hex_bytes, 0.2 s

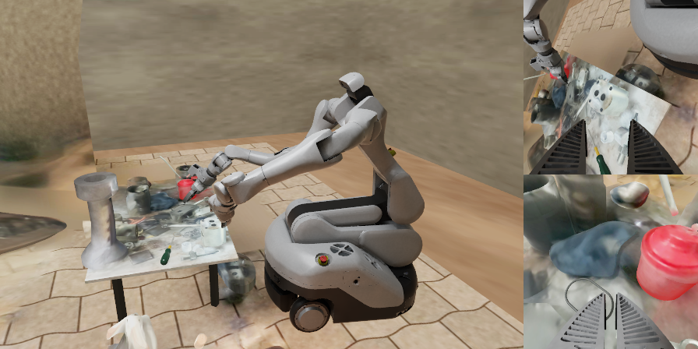R -399 833 1887, -61 74 27, 41 1 91, 15. L -167 670 1352, -21 67 71, 58 67 -46, 65. Base. Camera 863, 0 34 94, 100 0 0

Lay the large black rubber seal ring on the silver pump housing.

7DB80682F800800800DBB80080080080080080073D800800800
